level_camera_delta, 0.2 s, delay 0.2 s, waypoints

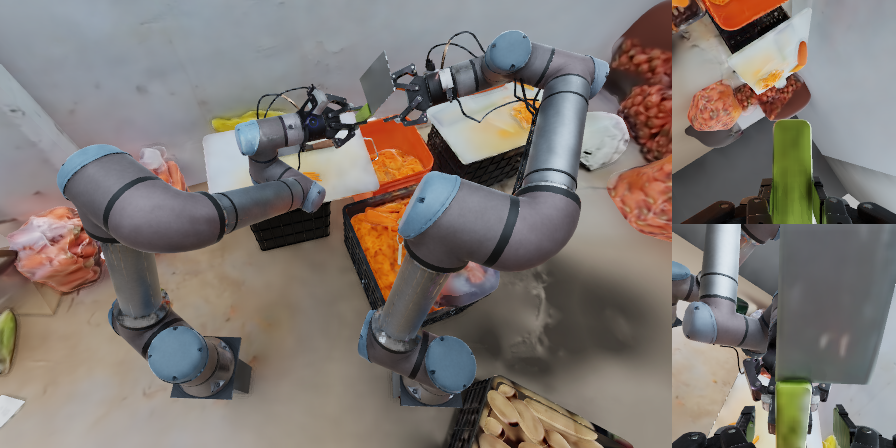R 121 646 688, -93 37 -6, -27 -55 79, 65. L 68 689 699, 90 15 40, -26 -55 79, 34. Camera 1441, 1 88 48, 100 -1 0

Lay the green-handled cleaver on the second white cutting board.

R488505498500500501501 L499500500500500499466
